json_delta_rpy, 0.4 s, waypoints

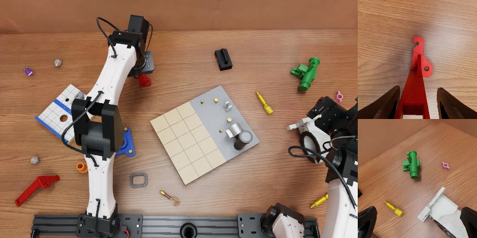R 286 -384 260, 74 -34 -58, -53 -82 -20, 94. L 510 168 103, 26 4 -96, 16 -99 1, 41. Camera 25 33 888, 36 0 -93, 0 -100 0

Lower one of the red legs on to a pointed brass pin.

{"right": {"position": {"x": 0.0, "y": -0.1, "z": 0.0}}, "left": {"position": {"x": 1.7, "y": 5.0, "z": -14.3}, "rotation": {"roll": 0.3, "pitch": 0.7, "yaw": 0.0}, "grip": 0.37}}
